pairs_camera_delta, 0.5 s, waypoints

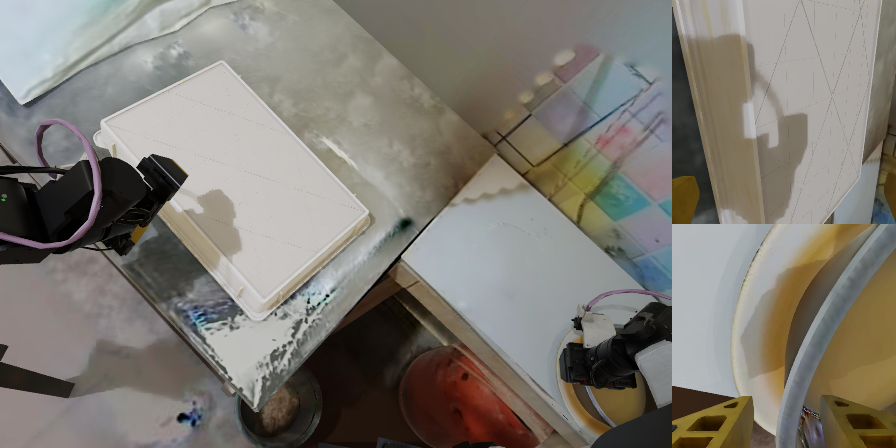R 461 280 829, 9 47 88, 99 8 -14, 35. L -268 -35 667, 24 -22 94, 66 -67 -33, 94. Camera 774, 27 -39 -88

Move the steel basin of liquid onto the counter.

R: position x=+2 y=+1 z=+4 rotation rx=+0.6 ry=+0.0 rz=-0.4 grip=-1 | L: position x=+0 y=+0 z=+0 rotation rx=+0.0 ry=+0.1 rz=+0.0
